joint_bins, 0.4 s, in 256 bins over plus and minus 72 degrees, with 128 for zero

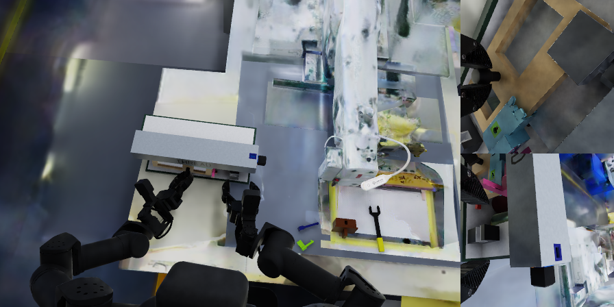R joints -19 -38 62 -118 -62 8 -60, 451 -50 183, 84 14 -52, 6 -99 -16, 73. L joints -30 45 -85 -87 99 -35 8, 500 146 72, 85 -35 -39, -3 -78 63, 20. Camera 62 -41 1441, 37 2 -93, 9 -100 1

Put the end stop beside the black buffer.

147 93 114 115 118 119 148 175 128 130 129 128 129 129 125 0
